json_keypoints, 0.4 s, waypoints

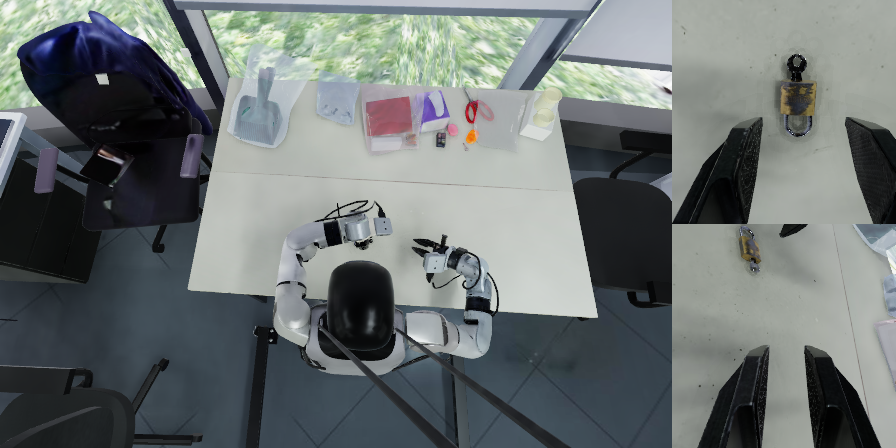R 246 -179 81, 46 76 -46, 76 -7 64, 20. L 264 -26 48, 2 -17 -98, -98 -20 1, 46. Camera -28 51 1042, 32 1 -95, 4 -100 1
{"right": {"points": [191.4, -270.4, 136.5, 230.9, -178.0, 67.9, 261.6, -180.7, 93.7]}, "left": {"points": [261.4, -4.9, 166.6, 231.7, -32.2, 48.8, 296.7, -19.1, 48.1]}}

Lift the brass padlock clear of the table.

{"right": {"points": [191.4, -270.4, 136.7, 231.2, -177.8, 68.6, 261.6, -180.6, 94.3]}, "left": {"points": [265.2, -13.4, 131.4, 235.9, -40.7, 13.6, 300.5, -28.3, 13.1]}}
